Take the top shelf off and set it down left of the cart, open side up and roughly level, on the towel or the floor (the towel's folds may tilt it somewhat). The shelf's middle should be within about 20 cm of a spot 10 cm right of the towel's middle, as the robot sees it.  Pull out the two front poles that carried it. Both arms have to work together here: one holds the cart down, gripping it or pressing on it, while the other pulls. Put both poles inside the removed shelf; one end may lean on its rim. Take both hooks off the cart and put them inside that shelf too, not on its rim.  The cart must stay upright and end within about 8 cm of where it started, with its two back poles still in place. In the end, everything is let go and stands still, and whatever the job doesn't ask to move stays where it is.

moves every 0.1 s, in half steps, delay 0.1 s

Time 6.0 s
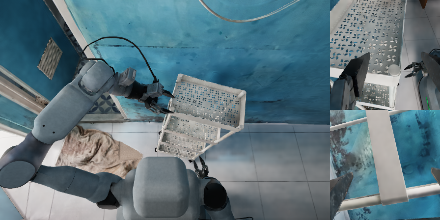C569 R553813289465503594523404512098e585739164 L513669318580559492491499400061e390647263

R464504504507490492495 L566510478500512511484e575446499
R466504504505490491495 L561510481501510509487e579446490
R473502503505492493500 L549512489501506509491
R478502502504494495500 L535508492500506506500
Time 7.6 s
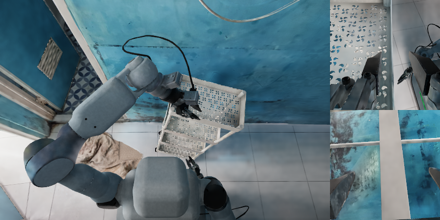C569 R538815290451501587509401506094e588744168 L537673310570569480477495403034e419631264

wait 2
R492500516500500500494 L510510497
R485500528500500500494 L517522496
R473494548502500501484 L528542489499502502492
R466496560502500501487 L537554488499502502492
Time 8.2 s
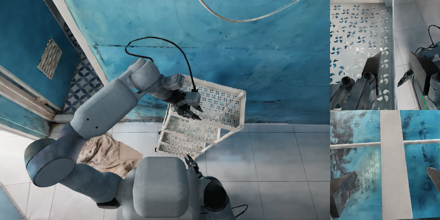C569 R536815294450502587508401507087e587747169 L539676310570569481478496403033e420631264

R468492561501500503491 L535554488499502502495
R468492561501502503489 L526542488
R468492556501502503490 L519532490
R479492539502500501493 L512520492
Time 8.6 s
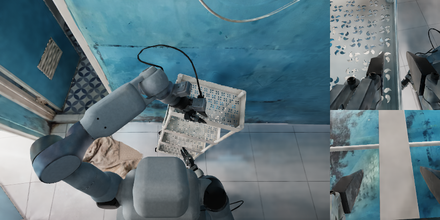C569 R529815306450502587508401507072e584755172 L545685309570569481477496403027e423631266

R494494517502500501460 L504510495497502501473
R499498504500500500460 L501502498498502499473
R500500500500500500460 L500500500500500500483
R500502500500500500460
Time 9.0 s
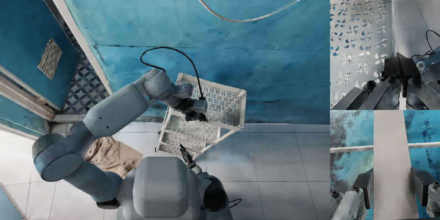C569 R527814309450501587509401506044e583759174 L546687308569569480476496403002e424631267

R500502500500500500460
R500502500500500500460
L503486499
L503470499
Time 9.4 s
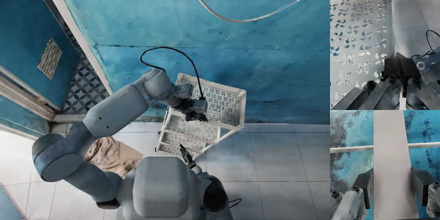C569 R527814309450501587509401506044e583759174 L546686308569569480477495403002e424631267

L504474501
L505474504
L504474501
L506472502
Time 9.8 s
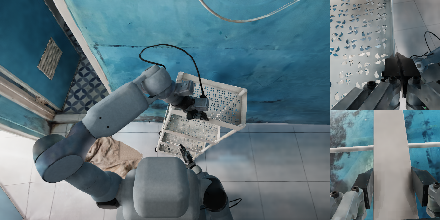C569 R527814309450501587509401506044e583759174 L547682308569570480477495403002e425630266

L506476502
L504480501
L504482501
L504482501
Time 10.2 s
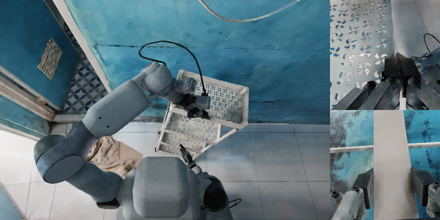C569 R527814309450501587509401506044e583759174 L547679308569570480477495403002e426630266

L502484501
L502484501
L503488499
L504492500
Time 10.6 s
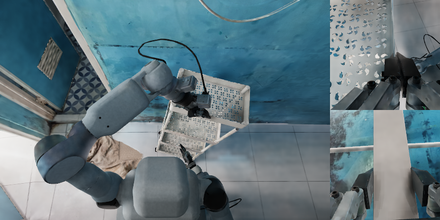C569 R527814309450501587509401506044e583759174 L547676308569570480477495403002e426630266

L502496501
L502496501
L502496501
L502496501
L502496501
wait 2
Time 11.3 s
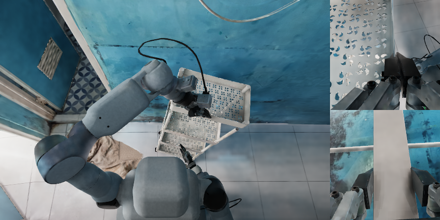C569 R527814309450501587509401506044e583759174 L548676308569570480477495403002e426630265

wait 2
L470496499501492498499
L441492499501486498499
L447494499501488498499
L449498498501488498499
L437498497500484500499e461502434
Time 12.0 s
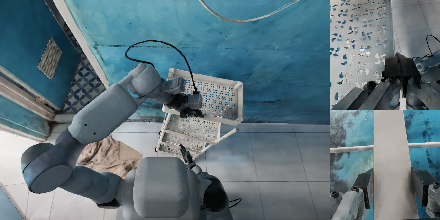C569 R527814309450501587509401506044e583759174 L539674308572568486484497401002e418630258

L428492498501482498499e462502421
L426494497503482499499
L423494499501482498499
L427494500501482498499
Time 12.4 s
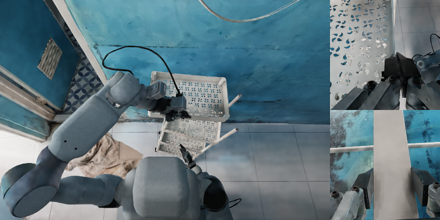C569 R527814309450501587509401506044e583759174 L527672307573568494494497400002e410631247

L427496500501482498499e479512419
L428494498501482498499e491510413
L426494502503482499499
L425494499501482498499
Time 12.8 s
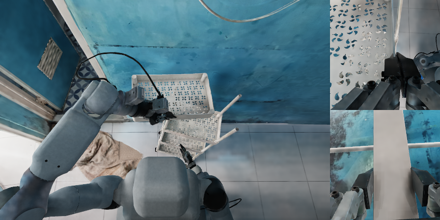C569 R527814309450501587509401506044e583759174 L513671307575566504506498400002e404634233

L426494497501482498499e487522429
L429492496501482496499e500518423
L426492502501480496499
L425494499501482498499
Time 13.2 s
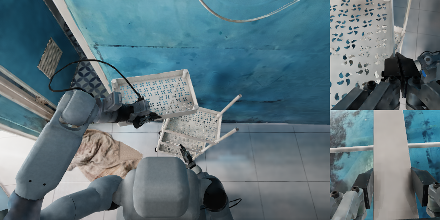C569 R527814309450501587509401506044e583759174 L496669307575565515520499402002e400640218

L428492498501482498499e501522441
L428498498501482496499e516520431
L425506501503478497499
L427510500501478496499
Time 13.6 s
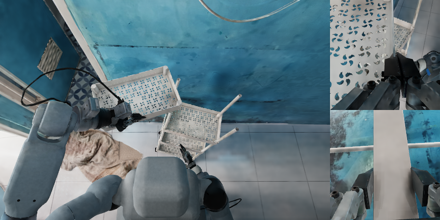C569 R527814309450501587509401506044e583759174 L481668307573564525533500406002e399645206

L435522497501482498499
L437536497501484498499e526520444
L441542497499484497499e539512442
L449554500498488499499
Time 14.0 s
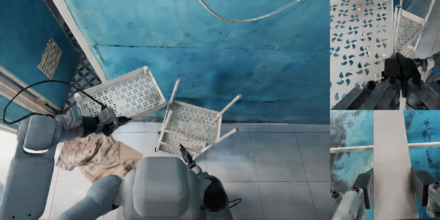C569 R527814309450501587509401506044e583759174 L470671306571562534543501410002e399651196

L460564498
L467566496498498499499e508512479
L475568497e517506479
L480574497497496501499
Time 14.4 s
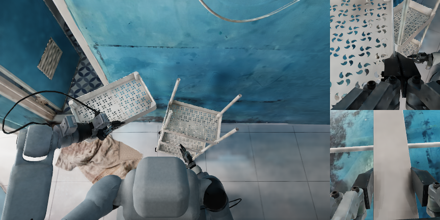C569 R527814309450501587509401506044e583759174 L461682306569562538547501412002e401654190

L484574496
L487574495497498501499
L489576496
L491574495498498499499
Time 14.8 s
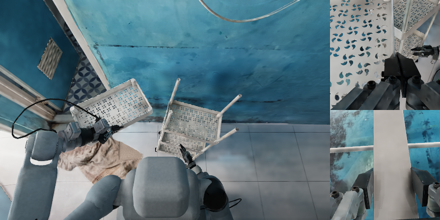C569 R527814309450501587509401506044e583759174 L457697306567563539549501413002e401657187

L489574496
L489574496498498499499
L491572495
L491572495496498500499
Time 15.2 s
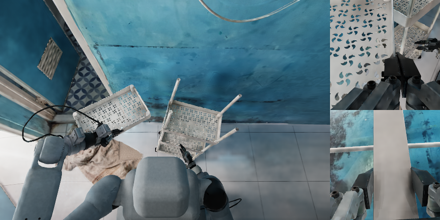C569 R527814309450501587509401506044e583759174 L454713306566564540551502414002e398661186

L491574495
L491574495
L491574495498498499499
L491574495
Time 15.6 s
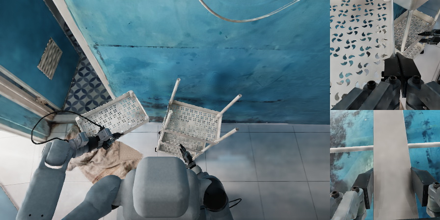C569 R527814309450501587509401506044e583759174 L451727306565565540552502414002e395662187

L491572495496498499499e477512510
L491572495e475510514
L491572495498498499499
L492574493
